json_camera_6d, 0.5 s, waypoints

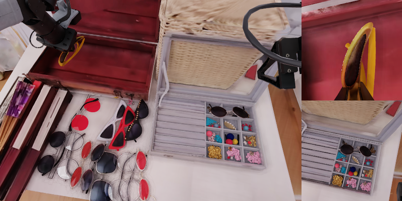R 241 -51 327, -11 5 99, 99 -7 11, 98. L -269 -177 634, 5 13 99, 94 32 -9, 10. Camera 552, 6 -50 -86
{"right": {"position": [0.241, -0.051, 0.327], "rotation": [-0.076, -0.996, 0.040, 0.992, -0.072, 0.109], "gripper": 0.098}, "left": {"position": [-0.269, -0.177, 0.634], "rotation": [0.325, -0.939, 0.110, 0.944, 0.316, -0.090], "gripper": 0.010}}

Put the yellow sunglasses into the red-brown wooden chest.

{"right": {"position": [0.241, -0.051, 0.327], "rotation": [-0.076, -0.996, 0.039, 0.991, -0.072, 0.109], "gripper": 0.098}, "left": {"position": [-0.274, -0.148, 0.662], "rotation": [0.333, -0.927, 0.172, 0.941, 0.315, -0.128], "gripper": 0.000}}
